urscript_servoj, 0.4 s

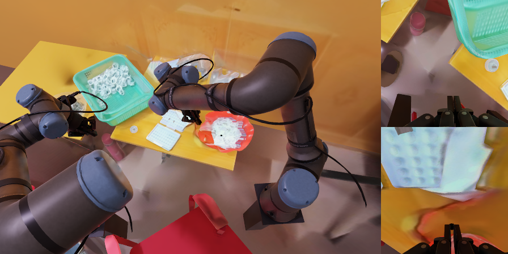R joints -36 -120 -95 -89 89 -3, 388 -92 41, -29 -46 -84, 84 -55 1, 7. L joints -53 -62 -142 -72 74 18, 310 360 125, 10 -29 -95, 32 -90 30, 4. Camera -193 -28 964, 52 -2 -86, -6 -100 -1
servoj([-0.6321, -2.0940, -1.6647, -1.5526, 1.5520, -0.0478]) # right
rq_move(234) # right
servoj([-0.9230, -1.0875, -2.4814, -1.2594, 1.2960, 0.3201]) # left
rq_move(244) # left

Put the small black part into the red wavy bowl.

servoj([-0.6295, -2.0838, -1.6482, -1.5730, 1.5536, -0.0470]) # right
rq_move(254) # right
rq_move(243) # left
